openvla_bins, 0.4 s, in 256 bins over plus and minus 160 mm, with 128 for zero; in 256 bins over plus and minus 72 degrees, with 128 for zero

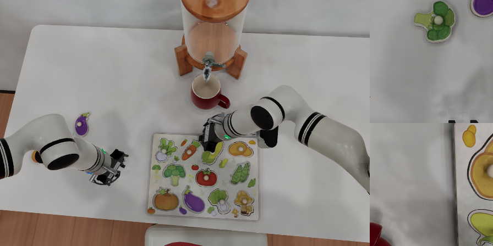R 51 44 840, -35 21 91, -14 95 -27, 0. L -181 126 800, 10 28 96, 51 -84 19, 23. Camera 836, -5 -28 -96

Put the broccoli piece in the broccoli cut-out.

128 128 128 128 128 128 0 61 113 137 129 127 141 99
